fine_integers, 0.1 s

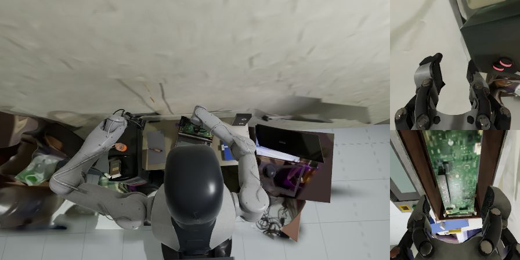R 478 -42 70, 1 3 -100, 95 -31 0, 86. L 511 390 213, 50 0 -87, -81 36 -47, 37. Camera 70 -22 1280, 31 0 -95, -5 -100 -2
47771,-4249,6972,-25256,-18317,-438,8576,51117,39013,21253,-15209,22058,-4050,3665

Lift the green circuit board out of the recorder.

48328,-4063,6900,-25125,-18870,-173,8546,51112,39006,21233,-15209,22065,-4045,3754
